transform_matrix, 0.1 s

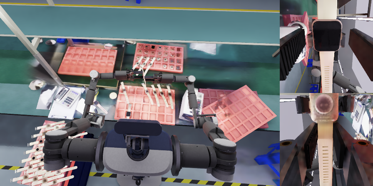R 548 -24 302, -4 100 0, 1 0 -100, 20. L 579 12 304, 9 -100 0, -4 0 100, 56. Camera -102 -15 1280, 47 3 -88, 5 -100 0
right matrix: 0.999 0.013 -0.042 0.548 0.042 0.003 0.999 -0.024 0.013 -1.000 0.003 0.302; gripper: 0.020
left matrix: 0.995 -0.040 0.089 0.579 0.089 -0.002 -0.996 0.012 0.040 0.999 0.001 0.304; gripper: 0.056

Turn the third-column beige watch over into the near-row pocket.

right matrix: 0.999 0.010 -0.042 0.548 0.042 0.002 0.999 -0.024 0.011 -1.000 0.002 0.302; gripper: 0.016
left matrix: 0.996 -0.036 0.087 0.579 0.087 0.001 -0.996 0.006 0.035 0.999 0.004 0.305; gripper: 0.057
